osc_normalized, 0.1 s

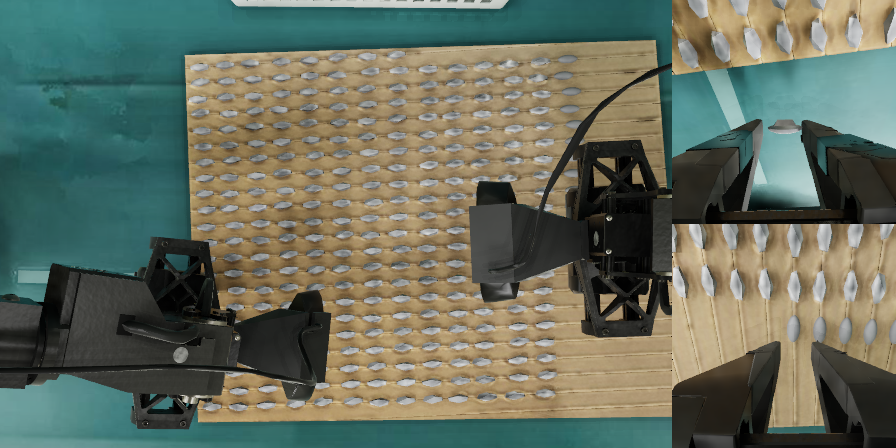R 16 -193 40, 2 -3 -100, 100 5 2, 12. L -61 194 35, 3 38 -92, -100 9 1, 17. Camera -5 10 686, 5 3 -100, 1 -100 -3

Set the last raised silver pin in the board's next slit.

[0.003, 0.033, 0.019, 0.000, 0.041, -0.022, 0.55, 0.003, -0.034, 0.012, 0.001, 0.004, -0.098, 0.52]
